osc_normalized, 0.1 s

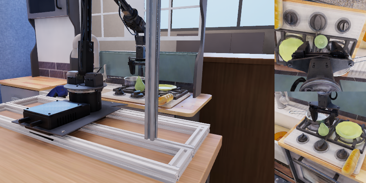R 292 4 87, 0 0 -100, -15 99 0, 52. Camera -412 -408 191, 84 50 -21, 52 -86 0

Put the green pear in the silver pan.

[0.000, -0.001, 0.002, 0.000, 0.000, 0.000, -0.81]
